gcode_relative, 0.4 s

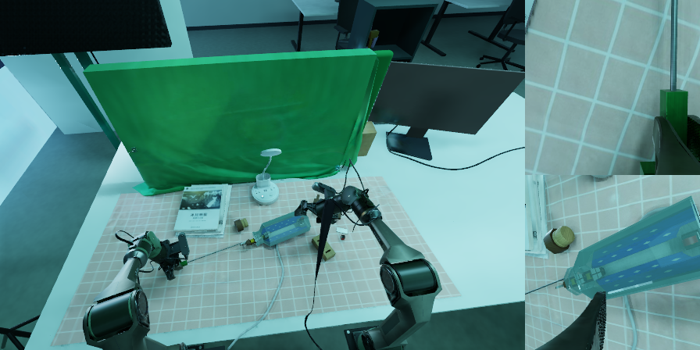R 394 -166 165, 25 48 -84, -6 -86 -51, 99. L 289 337 61, 5 -18 -98, -95 -32 1, 14. Camera -42 31 916, 66 -4 -75, -8 -100 -2

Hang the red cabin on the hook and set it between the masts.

T1 G91 G1 X0.0 Y0.0 Z0.0 A0.0 B0.0 C0.0 S99.8
T2 G91 G1 X4.1 Y-10.4 Z-0.4 A-1.0 B-0.6 C-0.1 S0.0
